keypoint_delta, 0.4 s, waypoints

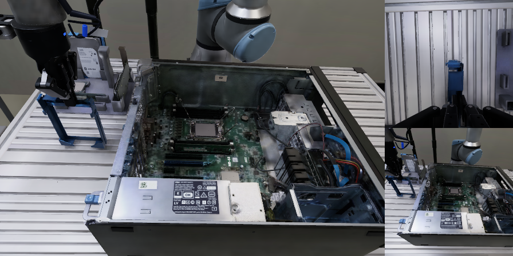R -247 335 397, 0 100 -2, 1 2 100, 9. Camera 482, 4 72 69, 100 -5 0

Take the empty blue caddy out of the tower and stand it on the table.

R500506500501499508501499491
